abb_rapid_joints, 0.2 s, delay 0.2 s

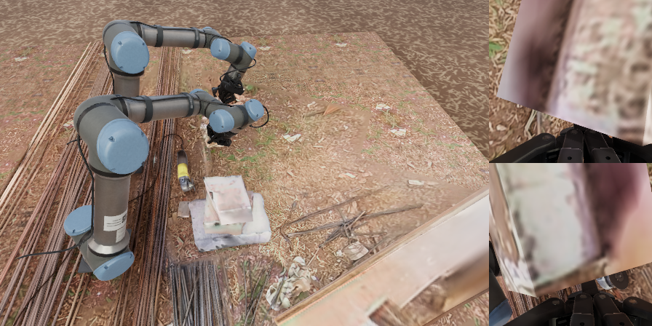R joints -51 -113 -90 -85 128 -31, 415 125 276, -57 33 -75, 68 -33 -66, 0. L joints -64 -107 -90 -104 96 106, 450 356 282, -50 -13 -85, -85 -9 51, 0. Camera 480 -802 1145, 6 67 -74, 100 -9 0
T_ROB_R: MoveAbsJ [-50.9,-112.6,-90.0,-84.7,128.0,-30.9], vmax, fine, tool0;
T_ROB_R: g_MoveTo 0.0;
T_ROB_L: MoveAbsJ [-63.7,-107.0,-89.6,-104.1,96.1,106.2], vmax, fine, tool0;
T_ROB_L: g_MoveTo 0.1;

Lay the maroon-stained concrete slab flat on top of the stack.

T_ROB_R: MoveAbsJ [-53.3,-97.1,-99.9,-76.6,114.1,-30.9], vmax, fine, tool0;
T_ROB_L: MoveAbsJ [-68.4,-92.2,-100.1,-92.2,84.1,105.9], vmax, fine, tool0;
T_ROB_L: g_MoveTo 0.0;
